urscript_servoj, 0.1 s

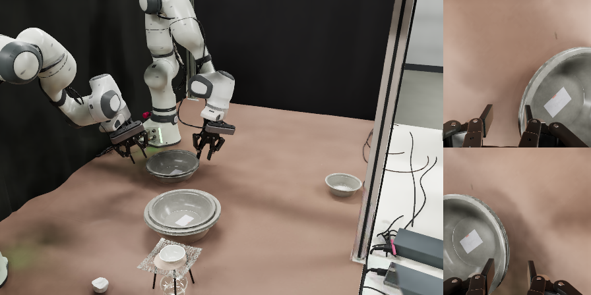R joints 71 22 10 -117 -31 150 148, 117 118 120, 22 22 -95, -66 -69 -31, 45. L joints 10 -2 -41 -155 -33 146 42, 309 301 77, -20 -23 -95, -67 -68 30, 44. Camera 984 -1109 860, -35 83 -43, 92 39 0
servoj([1.2456, 0.3910, 0.1761, -2.0420, -0.5415, 2.6219, 2.5889]) # right
rq_move(126) # right
servoj([0.1725, -0.0327, -0.7175, -2.7057, -0.5817, 2.5424, 0.7329]) # left
rq_move(127) # left

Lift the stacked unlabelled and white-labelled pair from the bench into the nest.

servoj([1.2627, 0.5125, 0.1433, -1.9366, -0.5205, 2.6362, 2.5567]) # right
rq_move(127) # right
servoj([0.1644, -0.0483, -0.7256, -2.7216, -0.5646, 2.5493, 0.7092]) # left
rq_move(128) # left
